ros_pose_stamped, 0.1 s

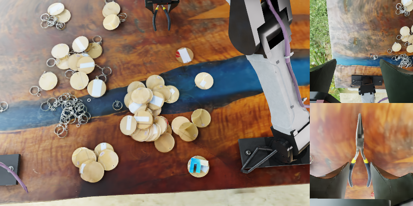R 429 -106 38, 34 -2 -94, -1 -100 2, 41. L 278 426 313, 51 2 -86, 1 -100 -2, 87. Camera -104 -51 715, 34 -3 -94, -7 -100 0
right_pose: {position: {x: 0.4290, y: -0.1061, z: 0.0376}, orientation: {x: 0.984, y: -0.002, z: 0.175, w: 0.011}}
right_gripper: {position: 0.0413}
left_pose: {position: {x: 0.2784, y: 0.4263, z: 0.3125}, orientation: {x: -0.964, y: -0.005, z: -0.267, w: 0.009}}
left_gripper: {position: 0.0870}

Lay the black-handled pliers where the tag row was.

right_pose: {position: {x: 0.4290, y: -0.1061, z: 0.0437}, orientation: {x: 0.984, y: -0.003, z: 0.181, w: 0.007}}
right_gripper: {position: 0.0278}
left_pose: {position: {x: 0.2784, y: 0.4262, z: 0.3127}, orientation: {x: -0.964, y: -0.005, z: -0.267, w: 0.009}}
